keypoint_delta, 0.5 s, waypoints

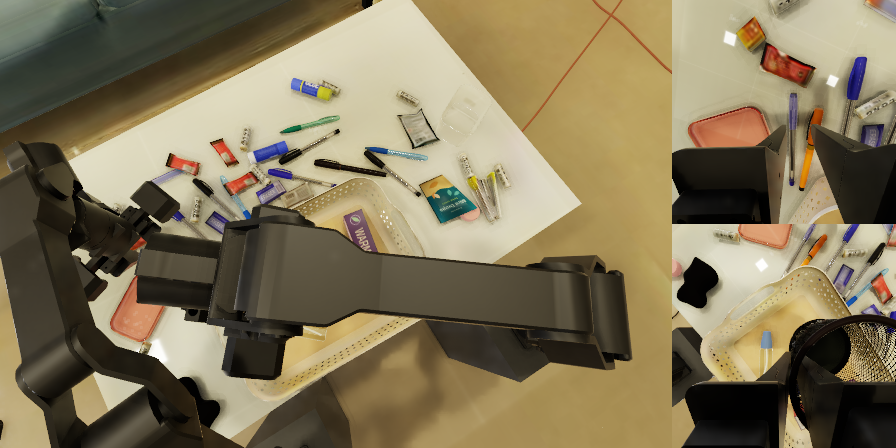R -95 477 35, -26 97 3, 12 0 99, 3. L -314 585 111, -1 100 0, 61 1 79, 22. Camera 651, 0 97 26, 100 0 0

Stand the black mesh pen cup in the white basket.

R497502487502501504499501495 L500500500503499503497499496
